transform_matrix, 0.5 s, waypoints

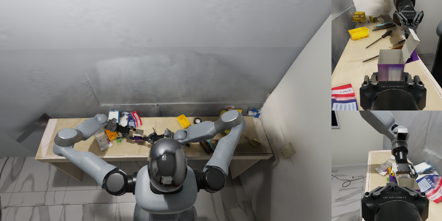R 356 157 124, 17 92 -34, 98 -18 0, 0. L 416 184 53, -13 -84 -53, -99 16 0, 58. Camera -190 24 1324, 54 -4 -84, -4 -100 2
right matrix: 0.056 0.984 0.166 0.356 0.339 -0.175 0.924 0.157 0.939 0.004 -0.343 0.124; gripper: 0.000
left matrix: -0.087 -0.987 -0.132 0.416 -0.522 0.158 -0.838 0.184 0.848 -0.004 -0.530 0.053; gripper: 0.058

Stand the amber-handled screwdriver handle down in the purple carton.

right matrix: 0.053 0.984 0.168 0.353 0.341 -0.176 0.923 0.123 0.939 0.008 -0.345 0.130
left matrix: -0.087 -0.987 -0.132 0.416 -0.523 0.159 -0.838 0.183 0.848 -0.004 -0.530 0.054; gripper: 0.048
